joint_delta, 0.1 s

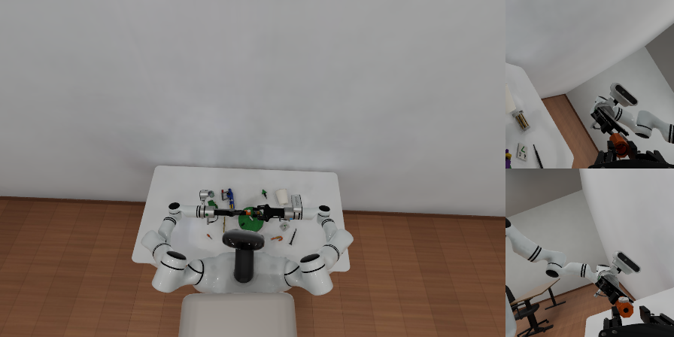R joints 30 94 -124 -41 155 88 -105, 305 -43 281, 0 100 0, 97 0 -26, 34. L joints -29 -100 110 44 -139 -86 58, 303 13 280, -1 -100 -1, -50 0 87, 22. Camera -149 -22 1473, 50 0 -86, 1 -100 1

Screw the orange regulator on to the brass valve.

R500507497480496477506501 L500500500500500500500489
